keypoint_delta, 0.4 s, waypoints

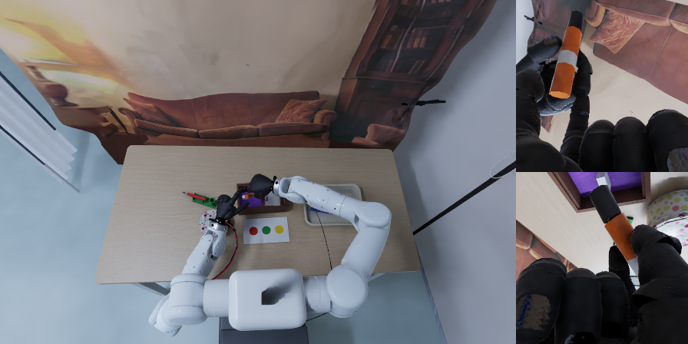R -23 1209 573, -45 83 -33, 69 9 -71, 17, tips 11 -134 186, 8 -161 188, -5 -135 119, 4 -134 105, 26 -135 103. L -61 1181 546, 94 7 33, -26 -48 84, 45, tips 7 125 196, 13 182 194, -2 143 106, 14 142 90, 39 133 86. Camera 1410, 0 87 50, 100 0 0

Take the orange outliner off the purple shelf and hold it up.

R497499499507501491493500505t500500500i500500500m500500500 L511500507503504492499498498t500500500i500500500
